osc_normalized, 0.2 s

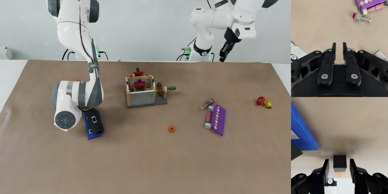R 503 -361 20, -67 -19 -72, 25 -97 2, 40. L 383 368 251, 0 0 -100, 76 -65 0, 17. Camera 1073 -34 853, -60 3 -80, 2 100 3

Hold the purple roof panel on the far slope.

[0.000, 0.000, 0.000, 0.000, 0.000, 0.000, 0.19, 0.000, 0.000, 0.000, 0.000, 0.000, 0.000, 0.60]
